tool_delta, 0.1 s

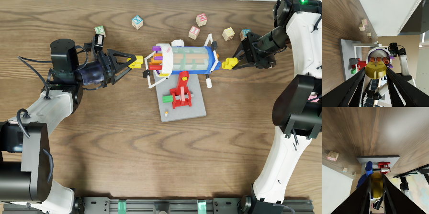R 255 728 384, -55 83 -8, 15 0 -99, 22. L -61 682 358, 89 24 40, 24 -97 5, 45. Camera 856, 3 95 32, 100 -4 0

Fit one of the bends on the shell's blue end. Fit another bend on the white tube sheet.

R500500500500500500478 L499500502500501500455
